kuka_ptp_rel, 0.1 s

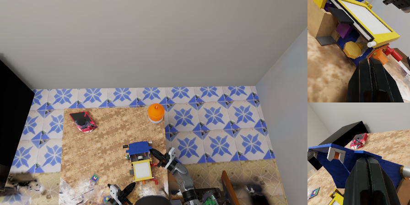R joints -15 -8 10 9 35 11 38, 316 0 126, 63 77 4, 68 -53 -50, 0. L joints 21 3 13 1 -17 1 -66, 173 91 43, 69 -71 -15, -56 -65 51, 0. Camera 73 13 1146, 44 -3 -90, -3 -100 2

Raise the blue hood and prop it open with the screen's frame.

R: PTP_REL {A1 0.00, A2 0.05, A3 0.04, A4 0.02, A5 -0.04, A6 -0.04, A7 -0.04}
L: PTP_REL {A1 0.69, A2 0.06, A3 -0.23, A4 -3.45, A5 -0.28, A6 2.75, A7 0.83}
